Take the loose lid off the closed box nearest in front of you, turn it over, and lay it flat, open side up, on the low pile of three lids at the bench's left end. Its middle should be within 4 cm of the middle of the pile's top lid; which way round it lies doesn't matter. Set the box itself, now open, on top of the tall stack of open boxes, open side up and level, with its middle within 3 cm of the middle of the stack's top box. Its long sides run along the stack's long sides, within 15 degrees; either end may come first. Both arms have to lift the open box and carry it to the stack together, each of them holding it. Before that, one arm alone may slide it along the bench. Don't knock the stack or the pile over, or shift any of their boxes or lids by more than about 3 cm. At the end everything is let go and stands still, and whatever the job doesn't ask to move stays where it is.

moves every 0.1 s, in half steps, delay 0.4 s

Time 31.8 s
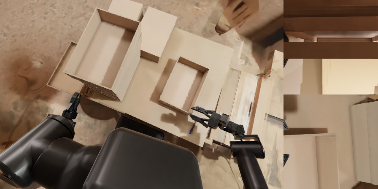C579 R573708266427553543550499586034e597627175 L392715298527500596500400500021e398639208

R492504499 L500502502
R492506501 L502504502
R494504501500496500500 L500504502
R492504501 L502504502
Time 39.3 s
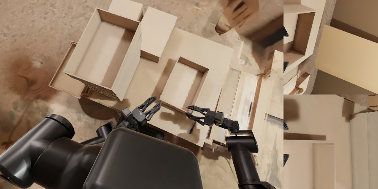C579 R568710267423552537544500590034e595631180 L523681281574515565565461435035e402642210

L503506508498498500500e505504505
L511524520493494505500e515514516
L524550537488490512500e529526532
L538566547485486519500e544538550
L545574554481486523500e555542566
L553570552482488527500e561540578
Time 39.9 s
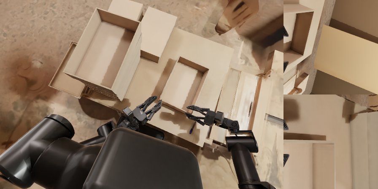C579 R568710267423552537544500590034e595631180 L523684283573518566567461437035e404644212

L551562553487490532500e568536586
L548548547491494536500e571528590
L540534546498496537500e569518590
L533518545504498536500e564510585
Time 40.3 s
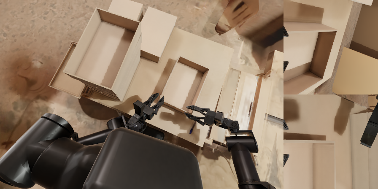C579 R568710267423552537544500590034e595631180 L530704293557544569582468452035e414651225

L525504541505500532500e556504574
L518494536506500523500e543500556
L512492524506500513500e528498534
L508494511e512498514
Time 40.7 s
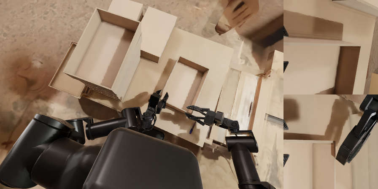C579 R568710267423552537544500590034e595631180 L535713300540560569589491456035e425654240

L504498501
L500502500
hold
hold
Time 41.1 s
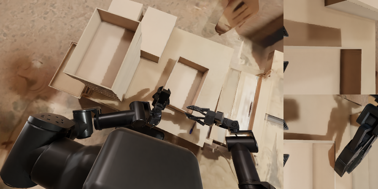C579 R568710267423552537544500590034e595631180 L537712304535561571590500456035e431654247

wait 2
R494508501 L500510500
R488518504 L500518498
R487520506 L498522498
R489518508 L497522496
R491516505 L497522494
R491514505 L497518494e500498512
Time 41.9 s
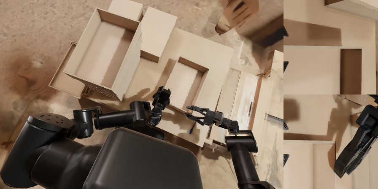C579 R567712267423552537543500590034e594632181 L537713304535561571590500456035e431654247

R495512505 L497514496e499498516
R495510505 L497510505
R494510503 L494512503
R494510503 L496512501
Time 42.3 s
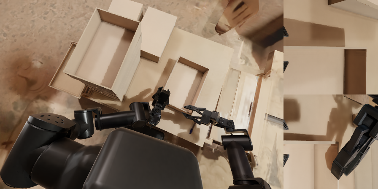C579 R565716268423552537543500590034e592634183 L537718303535562571590499456035e432654247

R494510503 L498512498
R495508505 L498510498
R496508503 L499510496e500498510
R496506503 L497510496e500498512
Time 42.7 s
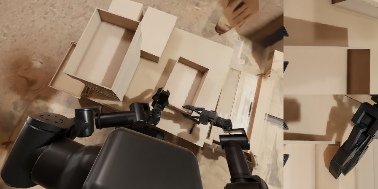C579 R564718269423552537543500590034e591635184 L536719304535561571590500456035e432654249

R496506503 L496506503
R496506503 L495506505
R496508503 L496508503
R496508503 L498508500
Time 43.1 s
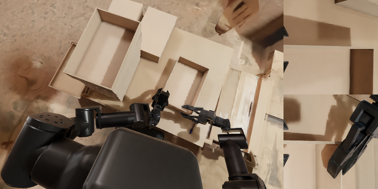C579 R563719269423552537543500590034e590636185 L537721302535562571590500456035e433654249

R497506505 L498508500
R498506502 L500506500
R496506503 L500508498e500498512
R496506503 L500508498e500498514
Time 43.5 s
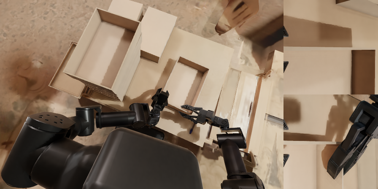C579 R562721269423552537543500590034e589637186 L536723303534562571590500456035e433654250

R496506503 L496506503
L495504505
L496502503
hold
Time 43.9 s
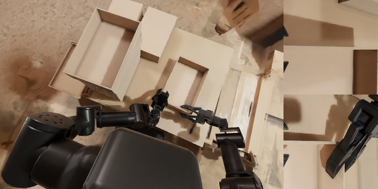C579 R561722270423552537543500590034e588638187 L537724302535562571590500456035e433654250

hold
hold
hold
hold
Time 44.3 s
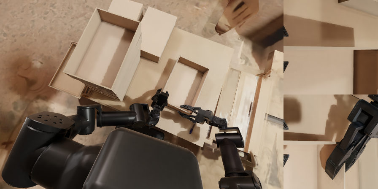C579 R561722270423552537544500590034e588638188 L536724303534561571590500456035e433654251

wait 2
R500498500500502500467 L500500500500502500466
R500498500500502500467 L500498500500502500466
R502500498500500500477 L500498500500500500475
R502498500500500500495 L502498500500500500494
L502498500500500500495
L500498500500500500495
R504486499 L500486500500500500495
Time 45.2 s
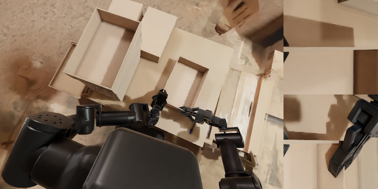C579 R561722270423551538544499590006e588638187 L536724303535562571590500456006e433654252

R502474500 L502474500e493496519
R502468502 L502466502e491494522
R503468504 L503464506
R503472504 L503468504
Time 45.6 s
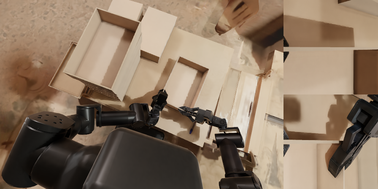C579 R561721270423552538544500590006e589637186 L536724303534562570590500456006e433654252

R502482502 L503480504
R503492504 L503490504
R502498502 L501496504
R503498504 L501496504
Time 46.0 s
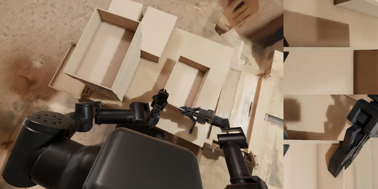C579 R561716270423552537544500590006e591635182 L536718302534562570590501456006e431653255

R503498504 L500496502
R502498502 L500496502
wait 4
R500488500 L498488500
R498476498 L498476498
R497472496502500498496 L497472496
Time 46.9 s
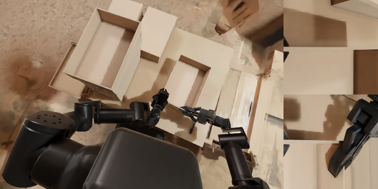C579 R561714270423552538544499590006e593633180 L536717303535562571590500456006e430653255

R497472494 L495472495502500498495
R497472494 L495474493
R497480494 L495480493
R495480491500500498496 L493482491500500498495
R492478489501500496496 L490480489
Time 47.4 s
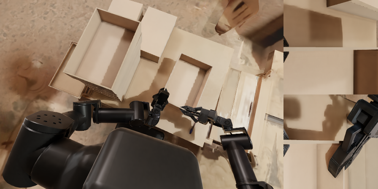C579 R560708270424552538544498590006e595630177 L535711303535560571590500456006e428652256

R492476487 L490478487502498498495
R492478487501500496495 L490478487501498496495
R490476487 L488478488501500496495
R490476487501498496496 L488478488502500498495
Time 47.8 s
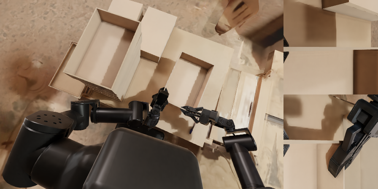C579 R559704269424553539544496590006e598626174 L534706302536560572590499456006e426652256

R492476489 L488476488502498498495
R492478489502498498496 L488478488502498498495
R490480487501500496496 L488480488502500498495
R488478488 L488480488501500496495
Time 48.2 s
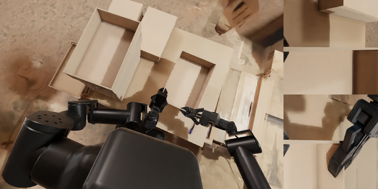C579 R558699267426554540543494590006e601620170 L533701300537557573590497456006e423651256

R488478488501500496496 L486478488501500496495e481500481
R488478488 L486478488502500498495e480500479
R488478488501500496496 L486480486501498496495
R490478487 L486480488
